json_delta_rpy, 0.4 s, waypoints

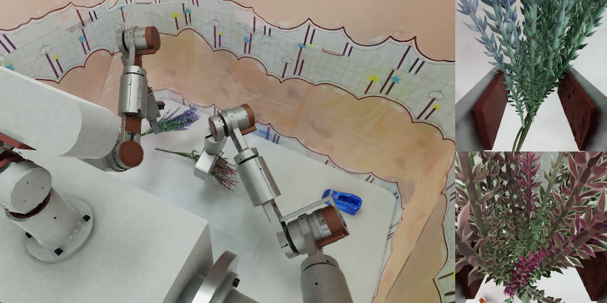R 459 93 58, 18 22 -96, -98 -3 -19, 45. L 470 306 136, -15 -23 -96, -57 -78 27, 32. Camera -35 -224 920, 54 27 -80, 45 -89 0

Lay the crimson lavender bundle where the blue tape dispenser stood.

{"right": {"position": {"x": 114.1, "y": -87.9, "z": 6.9}, "rotation": {"roll": 0.7, "pitch": -1.5, "yaw": 0.9}, "grip": 0.00}, "left": {"position": {"x": 0.0, "y": -0.2, "z": -0.1}, "rotation": {"roll": 0.1, "pitch": 0.0, "yaw": 0.0}, "grip": 0.00}}
